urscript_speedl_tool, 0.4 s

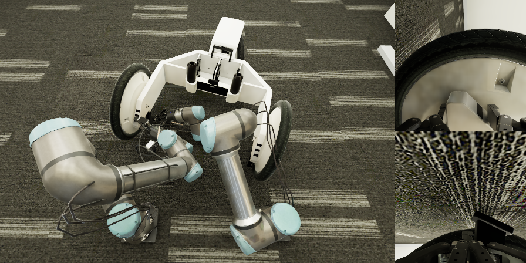R -255 1023 685, -90 42 15, -17 0 -99, 0. L -292 867 556, -81 12 57, -10 -99 7, 60. Camera 1076, 1 86 50, 100 -1 0

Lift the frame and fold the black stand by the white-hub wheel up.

speedl(in_tool([-0.019, 0.056, 0.003, -0.22, 0.01, -0.11]), a=5) # right
rq_move(254) # right
speedl(in_tool([-0.001, 0.000, 0.001, 0.00, 0.00, 0.00]), a=5) # left
rq_move(197) # left
